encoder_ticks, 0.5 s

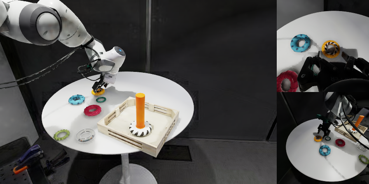R joints 18 58 6 -76 42 132 71, 653 378 38, -12 56 -82, 98 20 -1, 88. Camera 184 -484 528, 61 64 -48, 72 -69 -1
2247,2711,2116,1182,2525,3545,2850,88

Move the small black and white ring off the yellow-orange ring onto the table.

2266,2728,2115,1213,2521,3544,2873,88
